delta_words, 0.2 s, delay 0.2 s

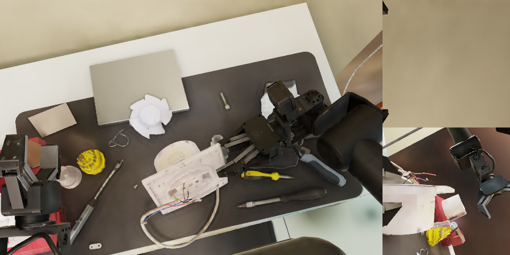R 55 707 108, -87 10 -48, -41 37 83, 30. L -234 527 129, -4 -8 100, 0 -100 -8, 107. Camera 789, 0 97 25, 100 0 0

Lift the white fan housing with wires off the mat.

R left 1 near 1 close 30 L right 0
